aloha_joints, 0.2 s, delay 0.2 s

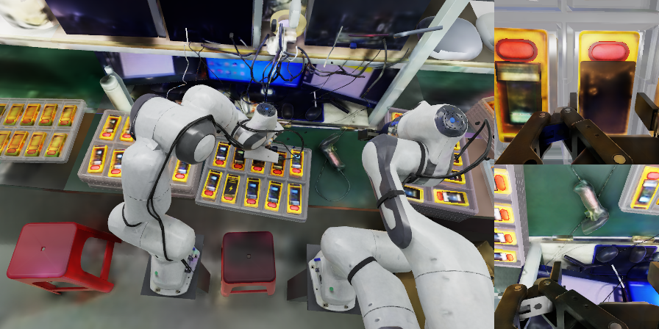R joints -3 -62 -7 -161 -3 126 -9, 346 -354 392, 45 1 -89, -2 100 0, 88. L joints -17 22 -16 -131 13 151 -41, 437 8 44, 0 0 -100, 8 100 0, 63. Camera -186 32 1152, 47 2 -88, 8 -100 2
[-0.304, 0.388, -0.284, -2.282, 0.235, 2.639, -0.709, 0.72, -0.049, -1.088, -0.127, -2.812, -0.051, 2.194, -0.151, 1.00]

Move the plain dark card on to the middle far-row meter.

[-0.286, 0.332, -0.307, -2.292, 0.202, 2.595, -0.685, 0.78, -0.049, -1.088, -0.127, -2.812, -0.051, 2.194, -0.151, 1.00]
